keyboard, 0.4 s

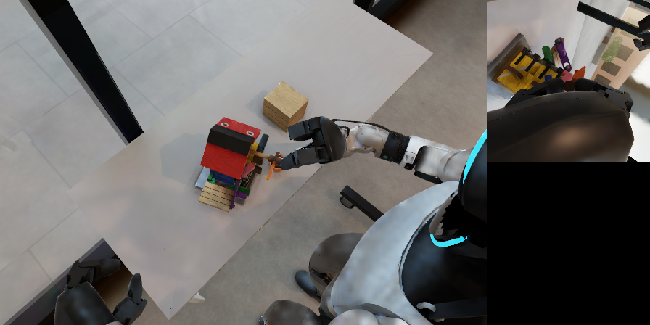R 78 560 251, -88 37 -29, -20 -85 -49, 12, tips -19 79 126, -19 97 122, -51 43 53. L -178 498 43, 26 69 67, -88 -11 46, 25, tips 20 64 126, 15 90 124, 47 33 51. Camera 719, 0 91 41, 100 0 0

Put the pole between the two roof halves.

R> a10 w4 x12 L> z5
